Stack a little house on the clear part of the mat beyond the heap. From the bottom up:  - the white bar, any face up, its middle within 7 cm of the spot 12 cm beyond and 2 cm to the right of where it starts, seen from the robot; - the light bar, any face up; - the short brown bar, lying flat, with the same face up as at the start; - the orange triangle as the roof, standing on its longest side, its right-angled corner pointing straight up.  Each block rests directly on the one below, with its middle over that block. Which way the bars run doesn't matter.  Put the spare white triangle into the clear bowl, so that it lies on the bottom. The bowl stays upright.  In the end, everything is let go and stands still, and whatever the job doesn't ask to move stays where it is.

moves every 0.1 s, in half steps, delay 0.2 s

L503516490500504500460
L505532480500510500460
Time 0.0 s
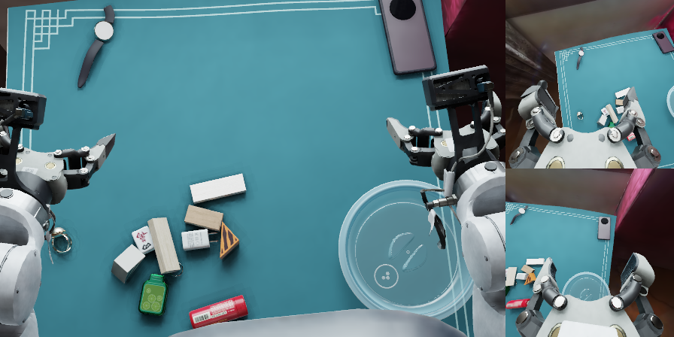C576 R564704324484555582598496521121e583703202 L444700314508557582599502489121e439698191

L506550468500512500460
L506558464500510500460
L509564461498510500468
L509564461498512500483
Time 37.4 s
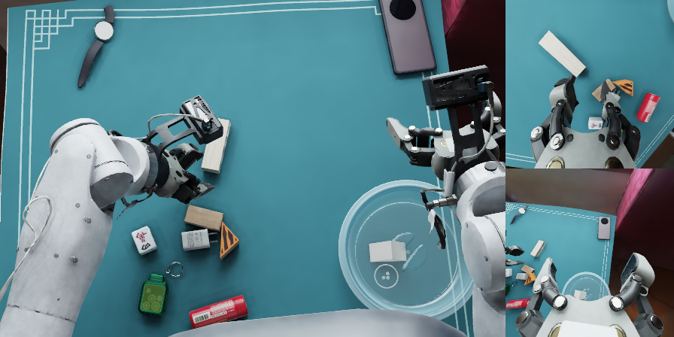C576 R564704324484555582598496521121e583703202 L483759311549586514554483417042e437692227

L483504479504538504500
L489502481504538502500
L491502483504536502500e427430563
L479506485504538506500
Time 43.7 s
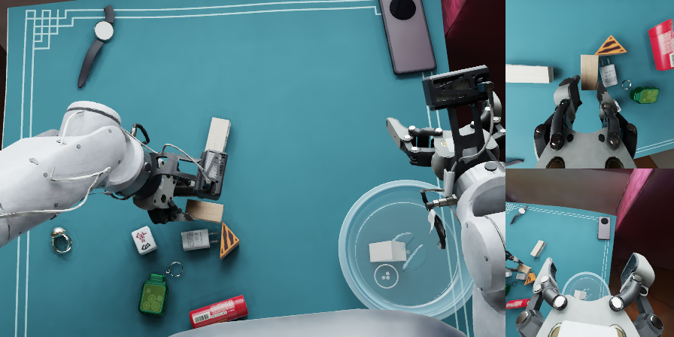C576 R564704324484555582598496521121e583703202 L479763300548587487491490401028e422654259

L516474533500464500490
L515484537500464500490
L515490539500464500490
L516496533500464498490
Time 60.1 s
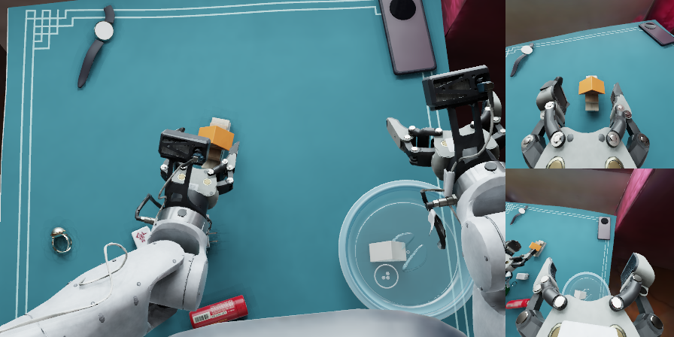C576 R564704324484555582598496521121e583703202 L486752326517536592598499482080e421685230

L459426455e431472457
L460446463
L470460472
L483480485
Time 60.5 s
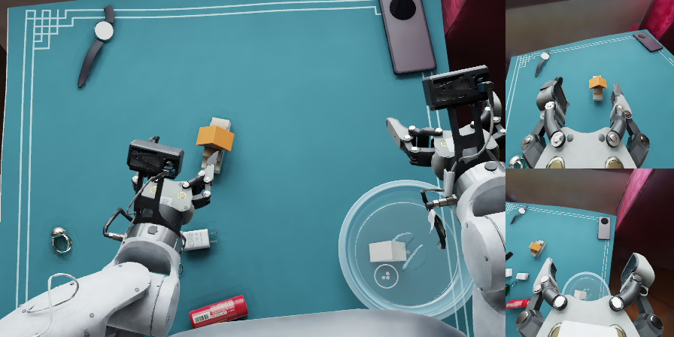C576 R564704324484555582598496521121e583703202 L479737318518536592598499481080e406679224

L492494495
hold
hold
hold
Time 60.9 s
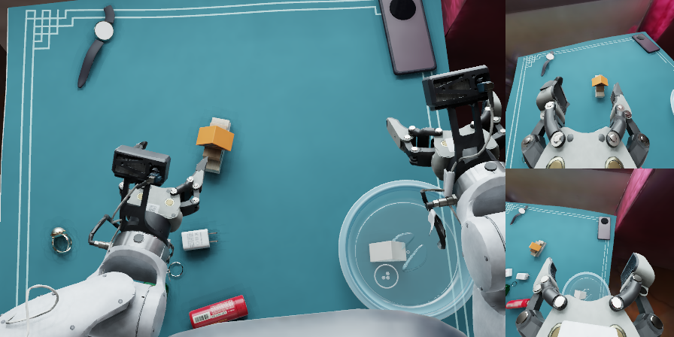C576 R564704324484555582598496521121e583703202 L476733315518536592598499481080e402676222

hold
hold
hold
hold
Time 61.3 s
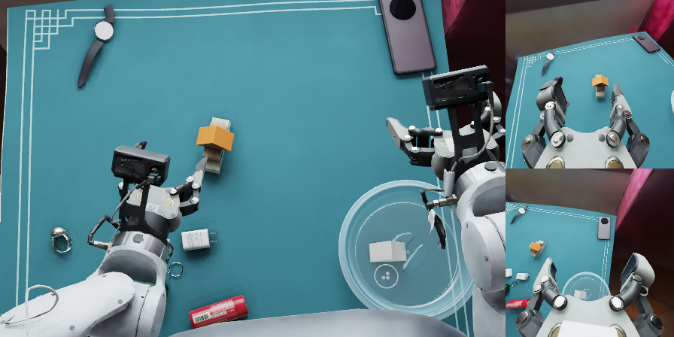C576 R564704324484555582598496521121e583703202 L476733315518536592598500481080e402676222

hold
hold
hold
hold
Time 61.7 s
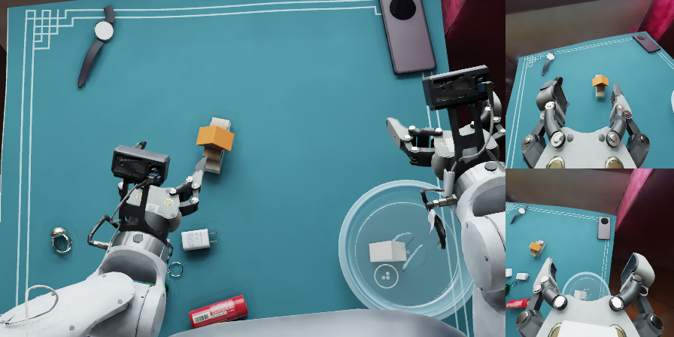C576 R564704324484555582598496521121e583703202 L476733315518536592598500481080e402676222

hold
hold
hold
hold
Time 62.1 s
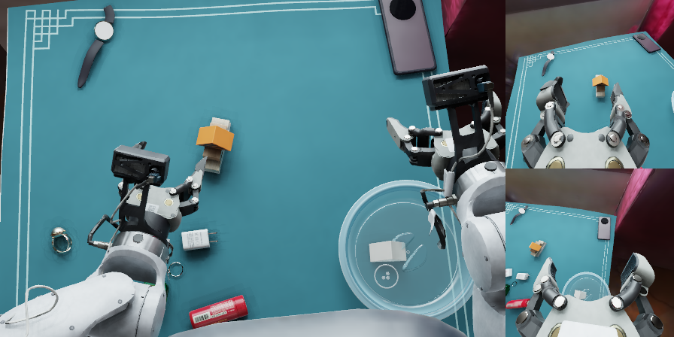C576 R564704324484555582598496521121e583703202 L476733315518536592598500481080e402676222

done
